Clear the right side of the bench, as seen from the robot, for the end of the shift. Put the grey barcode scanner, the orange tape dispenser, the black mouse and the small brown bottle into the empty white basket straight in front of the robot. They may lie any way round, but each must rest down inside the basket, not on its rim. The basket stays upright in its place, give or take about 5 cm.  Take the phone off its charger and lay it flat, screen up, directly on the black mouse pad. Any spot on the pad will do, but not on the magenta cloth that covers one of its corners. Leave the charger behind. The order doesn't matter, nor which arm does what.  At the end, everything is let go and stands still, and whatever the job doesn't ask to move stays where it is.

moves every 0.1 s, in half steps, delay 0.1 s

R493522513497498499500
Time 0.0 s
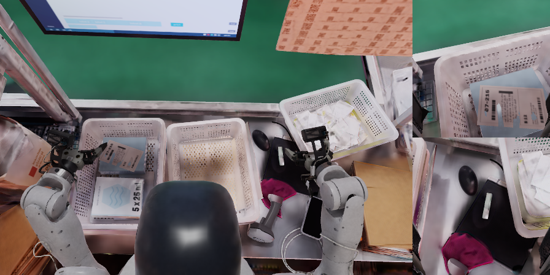C566 R579746355485559579599502516121e592762244 L401745362527522594596501472121e414771242

R487544522494494496500
R478568536489490497500e529476503
R475580544488490495500e533472512
R476596546484488490489
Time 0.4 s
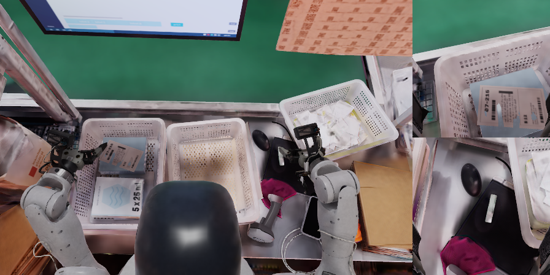C566 R575758362483563575598501521121e594760247 L401745362527522594596501472121e414771242

R471600549485486492489
R469600554486488494476
R467600555486488494482
R465596551487488496483
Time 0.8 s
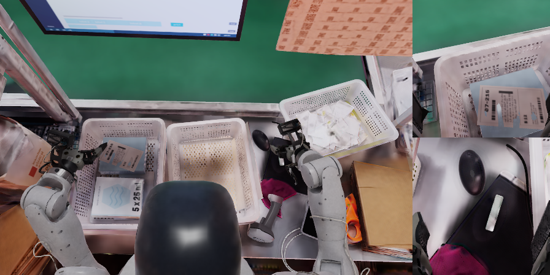C566 R570776371480571568596498529101e594759253 L401745362527522594596501472121e414771242

R467592550487490496492
R472584546489490497495
R472574541492492497500
R479560533494494496500
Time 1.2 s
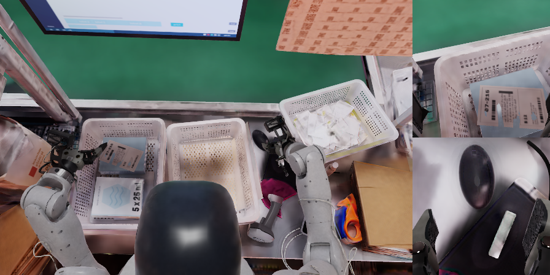C566 R565794380478577560593498536088e588760263 L401745362527522594596501472121e414771242

R480550526495494498500
R486538521
R488532517497498499500
R492518511
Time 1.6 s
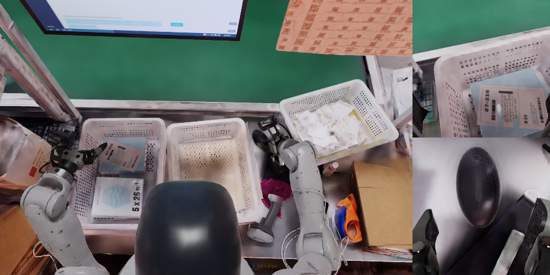C566 R562804385478579557592498539088e584760269 L401745362527522594596501472121e414771242

R496504505
hold
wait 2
R494520510
R489538519
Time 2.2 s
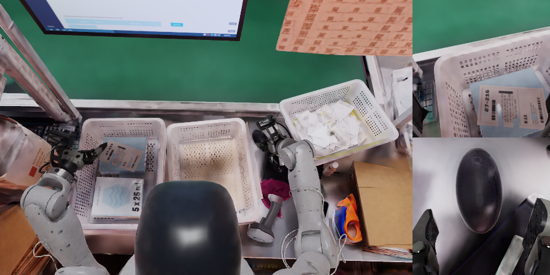C566 R561806387478579557592497540088e582759271 L401745362527522594596501472121e414771242

R485546519
R487542518496500502500
R489532514
R492524511
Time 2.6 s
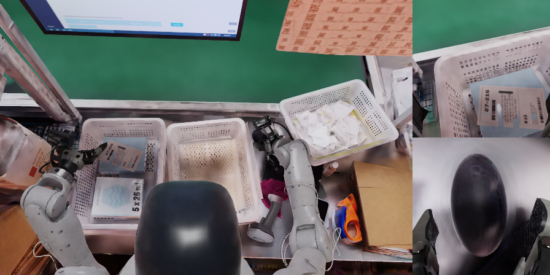C566 R559815390477580555592498540088e579759275 L401745362527522594596501472121e414771242

R495512507500500500460
R496506502499500498460
R498500501500500500460
R500500500500500500460
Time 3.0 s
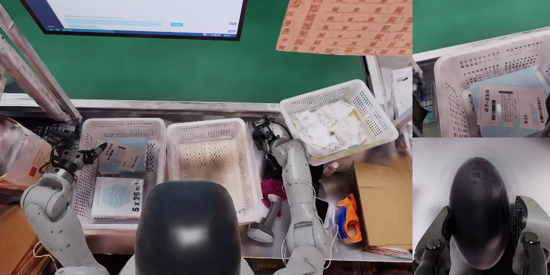C566 R558816391478580555592498540055e577759276 L401745362527522594596501472121e414771242

R500500500500500500460
R500500500500500500460
R500500500500500500460
R500492500
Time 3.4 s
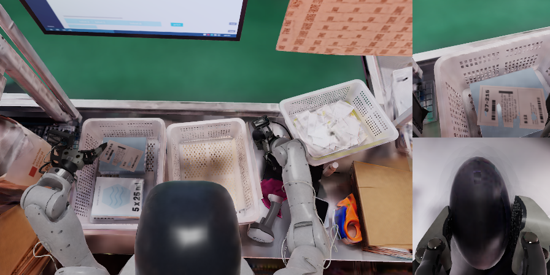C566 R558816391478580555592498540055e577759276 L401745362527522594596501472121e414771242

R500482500
R500468500
R504458503
R504472503
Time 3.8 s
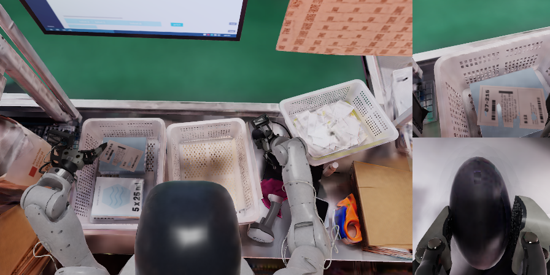C566 R558811390477581555592498540055e578759276 L401745362527522594596501472121e414771242

R504488503
R504498500
R504498500
R504498500
hold
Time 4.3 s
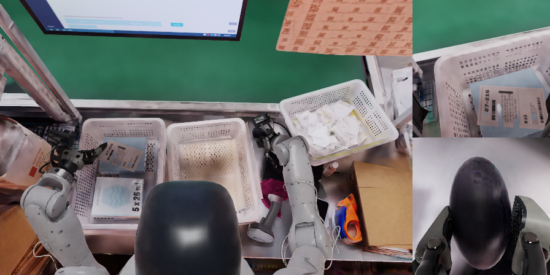C566 R558810391478580555592498540055e579758276 L401745362527522594596501472121e414771242

hold
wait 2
R504472498501496502490
R505446497500490504490
R508412498503484505490
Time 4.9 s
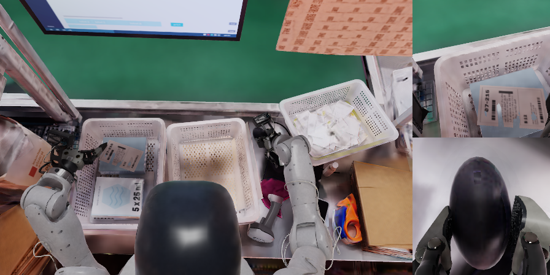C566 R558807390475580554591500542055e580758276 L401745362527522594596501472121e414771242

R507392496503482505490
R495378494505478504490
R479374490505474504490
R444390483506470504490
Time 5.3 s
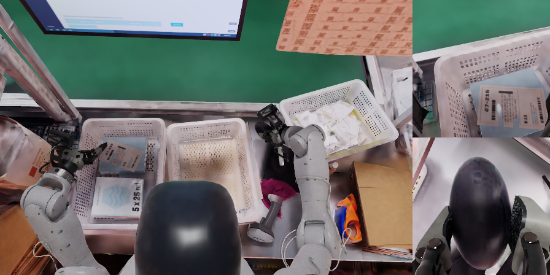C566 R556784387462579549582504557055e584753278 L401745362527522594596501472121e414771242

R420408480505468502490
R392446472503466496490e503476523
R374470472504464494490e498478523
R375498467503464492490
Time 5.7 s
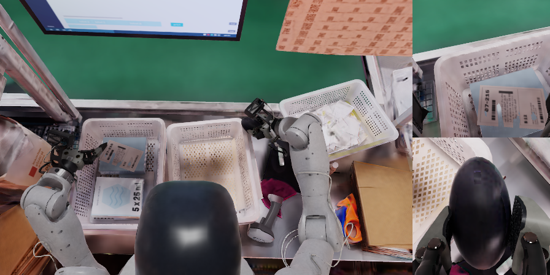C566 R539771383453578542569503572055e584749282 L401745362527522594596501472121e414771242

R376508469504466494490
R371528467505462497490
R375542467506462499490e473498518
R384562470504464500490e475498517
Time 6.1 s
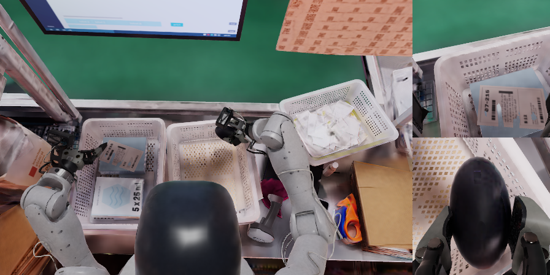C566 R511775375445578531546498589055e577750287 L401745362527522594596501472121e414771242

R395574470505462497490
R406580478503466501490
R412580486502470504490
R436578494501480502490
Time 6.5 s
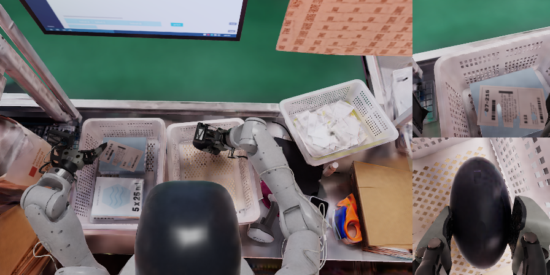C566 R493791372439577520524494597055e570750290 L401745362527522594596501472121e414771242

R449572497500486500490e467490519
R468560498498492501490e484484517
R489552501
R496536502
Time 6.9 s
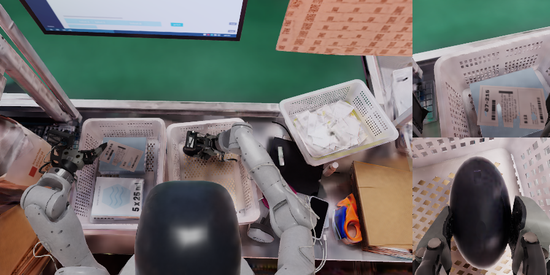C566 R487803372437576517518494598055e564749292 L401745362527522594596501472121e414771242

R493526499
R494512496500498500514e504488507
R496504497500498500513e508488507
R503502501501498497512
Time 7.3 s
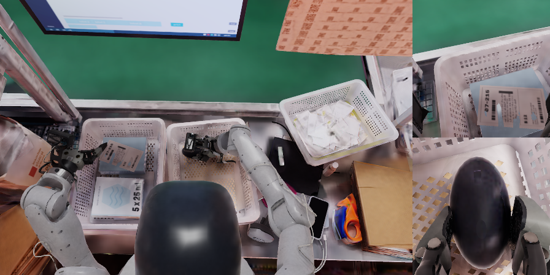C566 R485806372437576516518494598065e563749293 L401745362527522594596501472121e414771242

hold
hold
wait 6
R508478498
R516458496
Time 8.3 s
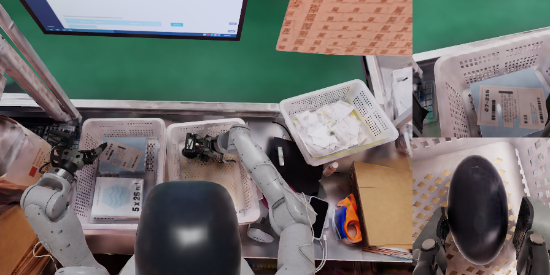C566 R486806371438577515517494598067e566748293 L401745362527522594596501472121e414771242

R537434497503506501500
R554422495502512499500e574476487
R578418490503518496500e592470478
R597418487503522492500
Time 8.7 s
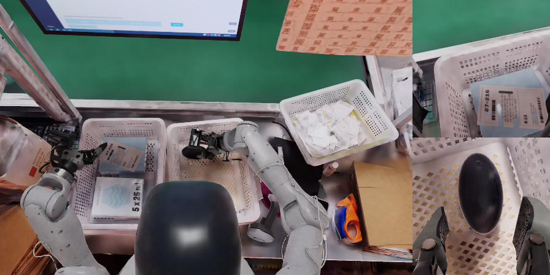C566 R494791369439577520524494597067e577745290 L401745362527522594596501472121e414771242

R607424481503526492500
R609426480503530492500
R617442479501532493500
R621450477500532496500
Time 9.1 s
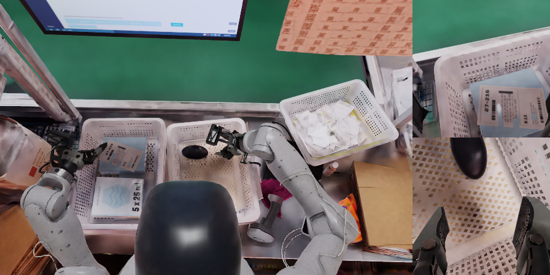C566 R512778366447580530540492591067e592740283 L401745362527522594596501472121e414771242

R630474477499534498500
R632488478500536500500
R635504474498536501500e562478410
R632508473497534504500e553472410
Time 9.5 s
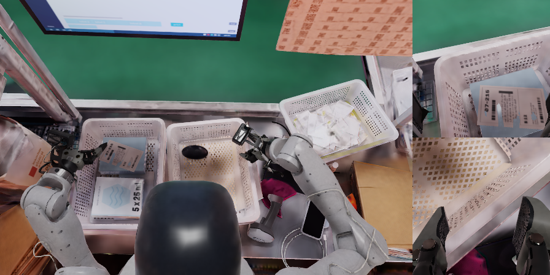C566 R540772362457579543563492577067e608733266 L401745362527522594596501472121e414771242

R629516472497534504500
R634518472497534504500
R634520472497534504500
R638522470498536501500
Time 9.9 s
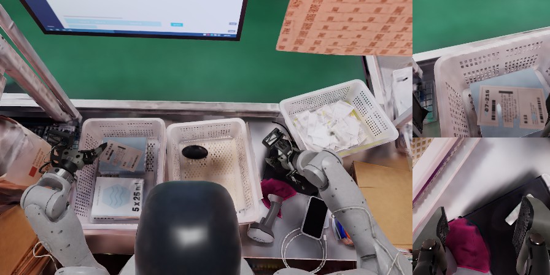C566 R565775357464578552580497560067e616723250 L401745362527522594596501472121e414771242

R633524470500536500500
R630524470499534498500
R617526470497530499500
R607526472500530500500
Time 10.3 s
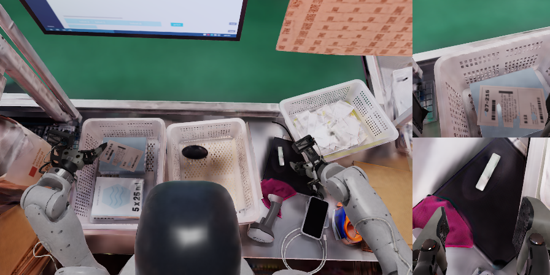C566 R589778353475576560592498540067e620708240 L401745362527522594596501472121e414771242

R588524480500526500500
R575524480499520498500
R554518488500516500500
R544516489500514500500
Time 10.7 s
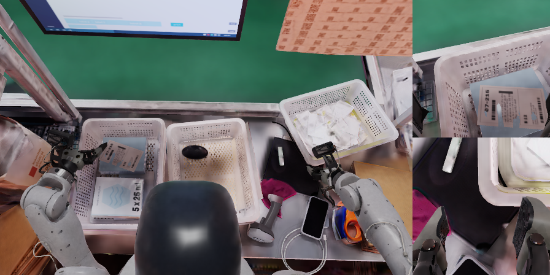C566 R604783349484576564597498526067e620701237 L401745362527522594596501472121e414771242

R524508494500508500500
R512504496
hold
hold
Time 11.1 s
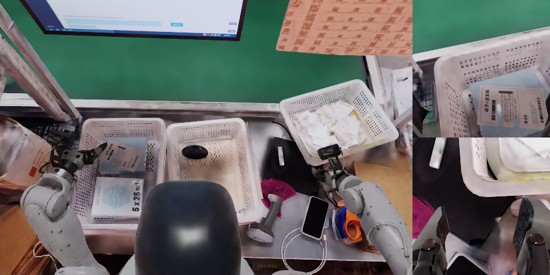C566 R606784349486575564597498523067e620700237 L401745362527522594596501472121e414771242

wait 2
R521510496501508502500
R540522495503514501500
R555536492503518501500
R558544495501522502500
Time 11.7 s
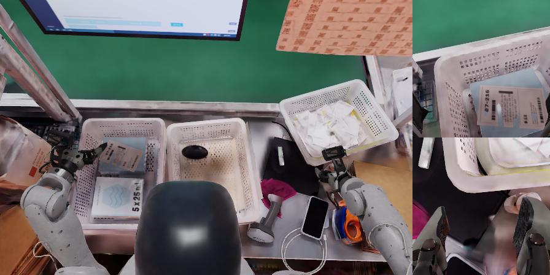C566 R613787348491574567599499515067e620701237 L401745362527522594596501472121e414771242

R540534495501516502500
R530540505502514504500
R534552514502516504500
R522542511502510504500
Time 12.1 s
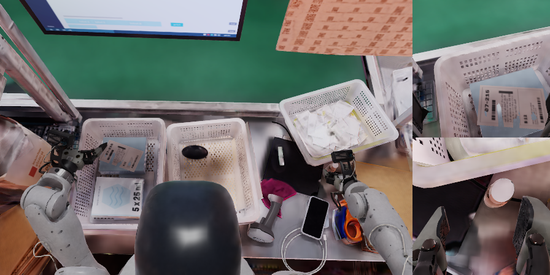C566 R623795349499573568600500502067e620706239 L401745362527522594596501472121e414771242

R508538516502506504500
R507542523502506504500
R503544528
R502536526
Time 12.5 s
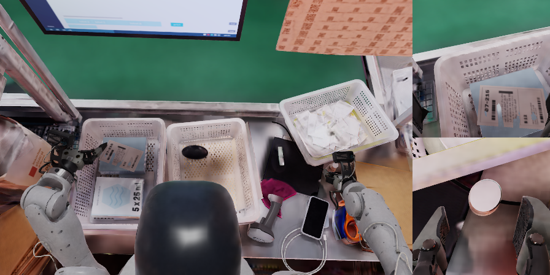C566 R625804352500573568600501498067e620715241 L401745362527522594596501472121e414771242

R500526522
R500520518
R497508511503502501460
R496502506502502499460
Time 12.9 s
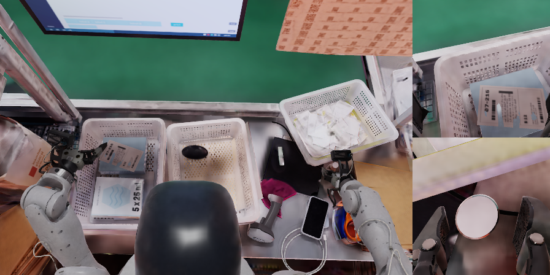C566 R626808355500573568600502498061e618721243 L401745362527522594596501472121e414771242

R496500502500500500460
R496500502500498500463
R496498502500498500470
R496498502500500500470
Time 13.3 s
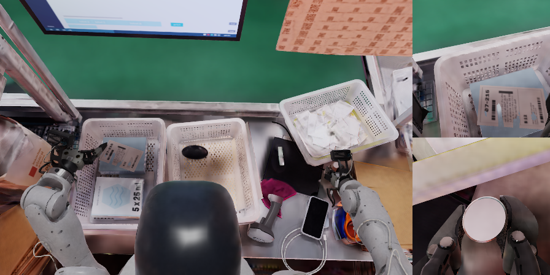C566 R626808355501573569600501498030e618721244 L401745362527522594596501472121e414771242

R498500501500500500470
R498492496
R498484492
R503472483
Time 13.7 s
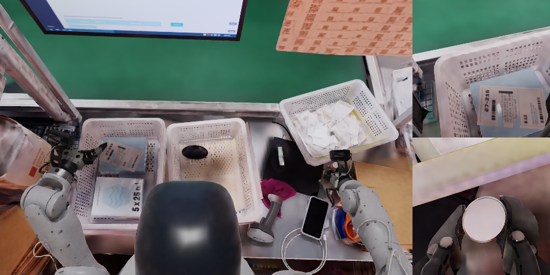C566 R625807355500573568600502498030e618720243 L401745362527522594596501472121e414771242

R504466478
R505478484
R504492491
R503500496
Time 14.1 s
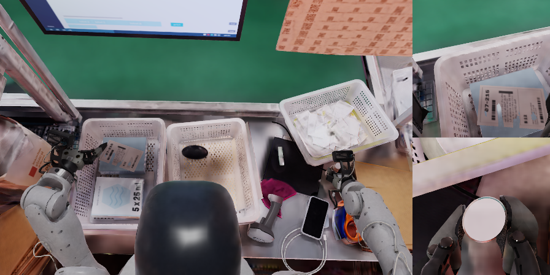C566 R625802352500573569600502498030e620715241 L401745362527522594596501472121e414771242

hold
hold
hold
hold
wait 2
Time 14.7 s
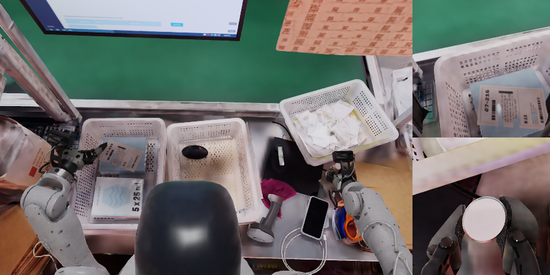C566 R625802352500573569600501498030e620712241 L401745362527522594596501472121e414771242

hold
R480488488
R460474473496500502490
R431458466495496503490
R417448464494496501490
R397440474494496501490
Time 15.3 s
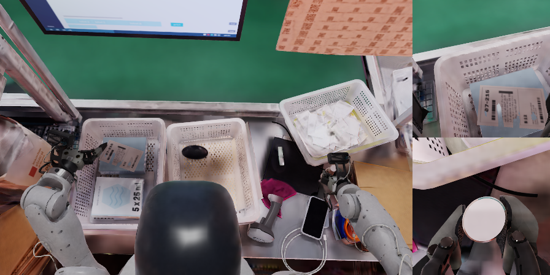C566 R613795346500575567600503497030e620705239 L401745362527522594596501472121e414771242

R387436486493496504490
R382432511496496505490
R382434529
R376436543503496505490
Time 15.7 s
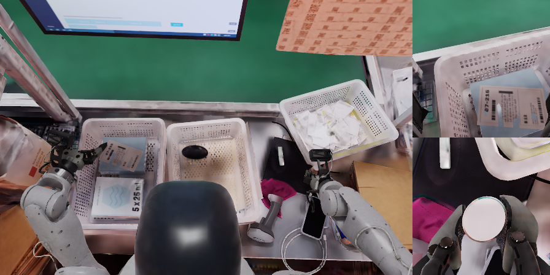C566 R593784346500578562600503497030e620704239 L401745362527522594596501472121e414771242

R372440547502496508490
R372440554505498509490
R369440556505498511490
R366442555506498512490
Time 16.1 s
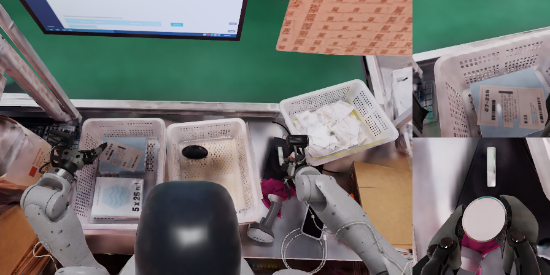C566 R571774354498579562600506497030e616722249 L401745362527522594596501472121e414771242

R365444553508498512490e442594597
R365452553507500510490e429578603
R364460551507500510490
R363478552506502508490
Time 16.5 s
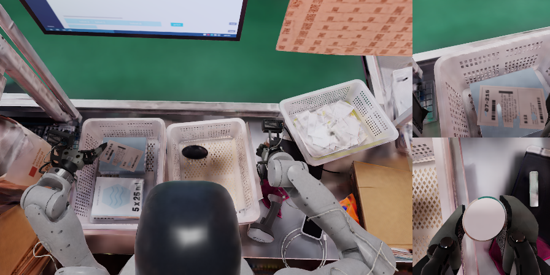C566 R547765364495576565599511495030e604738267 L401745362527522594596501472121e414771242

R368492554507506505490
R386536554504512498490e383562575
R406572553503516492490e358592543
R427604537496518493490
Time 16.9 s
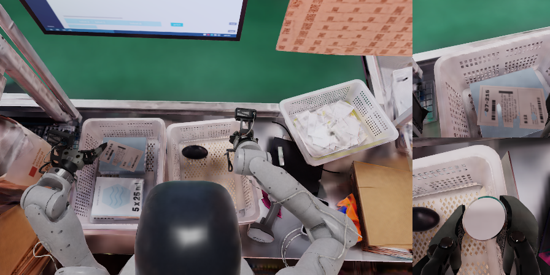C566 R528770376505572570599508485030e585748281 L401745362527522594596501472121e414771242

R445612528495518491490
R469600523498514492490e405556485
R475590513495510496490
R488570506497506499490
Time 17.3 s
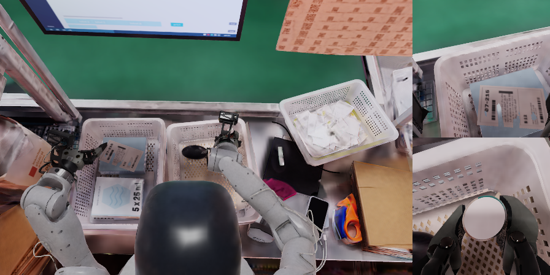C566 R522788381515572568597502475030e567759281 L401745362527522594596501472121e414771242

R491554505497504499490e450532472
R495538503e453530470
R490530498
R495512498501500502522
